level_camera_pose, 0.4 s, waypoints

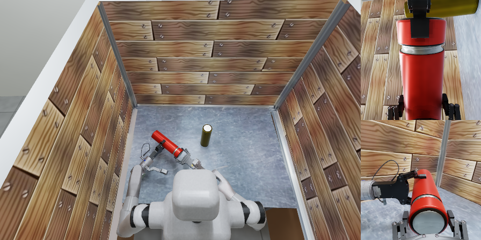R -29 1157 503, -77 -9 64, 64 -14 75, 68. L -132 1150 577, 65 -15 74, 5 99 17, 66. Camera 1302, -2 83 56, 100 2 0
R493789376423491564564486575068 L467788394565485574505599517066

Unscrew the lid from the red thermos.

R496790373424491564564486575042 L463787398563485576503599517042
